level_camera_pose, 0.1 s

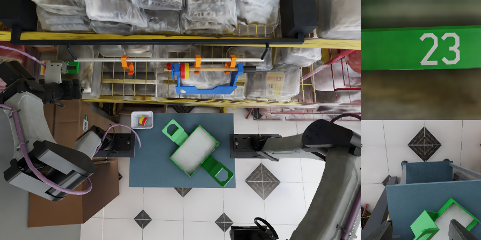R 159 540 -254, -12 98 -19, -99 -11 3, 43. L -429 657 213, 0 90 43, 100 0 -1, 83. Camera 775, -2 99 13, 100 2 0
R540635186488598481401489503043 L393664303500590543600500499083

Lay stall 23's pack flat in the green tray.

R540635186489598482401489503044 L393666302500591541600500500084
